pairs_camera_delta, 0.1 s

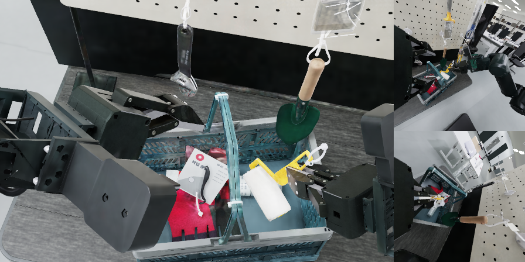R 136 61 738, -57 -21 79, 80 -37 48, 6. L -20 21 536, 64 10 76, -38 90 20, 60. Camera 911, 0 -52 -86

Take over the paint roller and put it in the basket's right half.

R: position x=-1 y=+10 z=+29 rotation rx=-4.0 ry=+3.0 rz=-0.6 grip=-6 | L: position x=+0 y=+0 z=+0 rotation rx=+0.0 ry=-0.1 rz=-0.1 grip=+1
